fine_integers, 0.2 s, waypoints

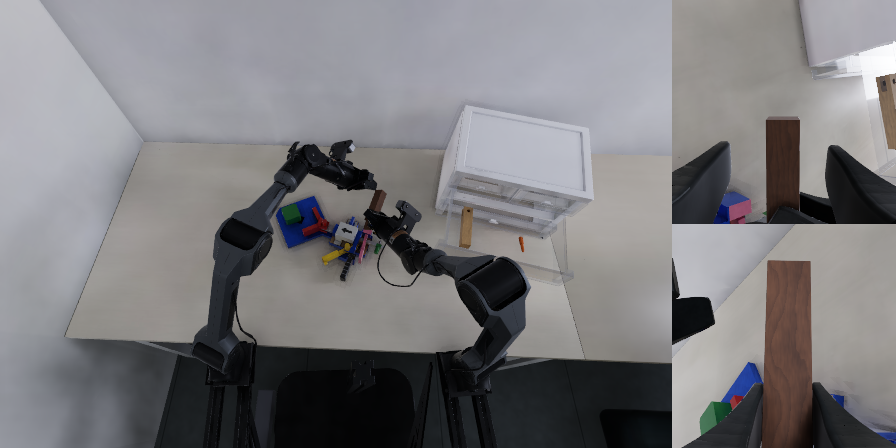R 387 -69 119, 77 41 -48, -12 -65 -75, 24. L 454 -42 174, 14 -70 -70, -37 -69 62, 52. Camera -93 13 992, 46 2 -89, 3 -100 -1
38681,-6898,11873,-21489,5928,-9548,2376,45367,-4173,17363,23425,-3847,3508,5222

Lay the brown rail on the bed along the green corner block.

39279,-6264,12799,-21109,5817,-9703,1154,45310,-4146,17405,23395,-3903,3543,5204
